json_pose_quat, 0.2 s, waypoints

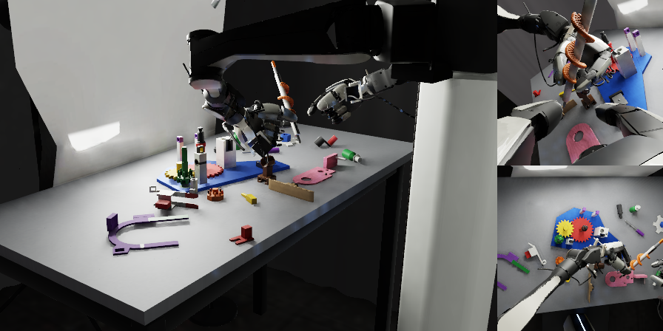R 354 -207 159, 22 95 -21, 81 -30 -51, 34, tips -12 -101 80, -12 -42 86, -23 -74 14, -41 -74 7, -58 -73 -5. L 358 -110 143, -58 -80 15, 52 -50 -69, 14, tips 14 -91 76, 14 -51 76, 18 -72 14, 35 -73 4, 53 -71 -3. Camera -527 1046 492, 64 -71 -31, -74 -67 0
{"right": {"position": [0.354, -0.207, 0.159], "rotation": [0.509, -0.716, -0.303, -0.369], "gripper": 0.034, "thumb": [-0.012, -0.101, 0.080], "index": [-0.012, -0.042, 0.086], "middle": [-0.023, -0.074, 0.014], "ring": [-0.041, -0.074, 0.007], "little": [-0.058, -0.073, -0.005]}, "left": {"position": [0.358, -0.110, 0.143], "rotation": [0.067, 0.426, 0.494, -0.755], "gripper": 0.014, "thumb": [0.014, -0.091, 0.076], "index": [0.014, -0.051, 0.076], "middle": [0.018, -0.072, 0.014], "ring": [0.035, -0.073, 0.004], "little": [0.053, -0.071, -0.003]}}

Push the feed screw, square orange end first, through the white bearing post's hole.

{"right": {"position": [0.334, -0.174, 0.154], "rotation": [0.560, -0.694, -0.228, -0.391], "gripper": 0.033}, "left": {"position": [0.350, -0.096, 0.159], "rotation": [0.074, 0.399, 0.488, -0.773], "gripper": 0.000}}
